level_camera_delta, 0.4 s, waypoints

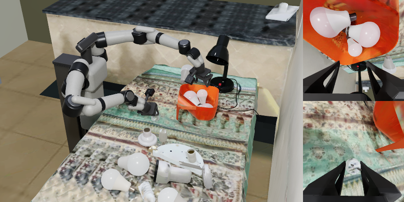R 16 1130 1531, 49 74 46, 84 -27 -46, 38. L 277 1001 1637, 21 97 15, -72 5 70, 73. Camera 1169, 0 56 83, 100 0 0

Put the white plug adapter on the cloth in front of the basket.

R500500499500500500515 L500507500504501499500
